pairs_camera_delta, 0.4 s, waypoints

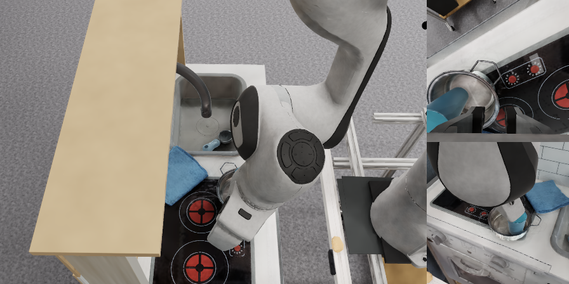R 40 118 789, -26 36 90, -50 75 -44, 22. Camera 783, 0 -55 -84

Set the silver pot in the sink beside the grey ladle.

position x=-6 y=+12 z=+20 rotation rx=-1.7 ry=+1.0 rz=-0.4 grip=+1
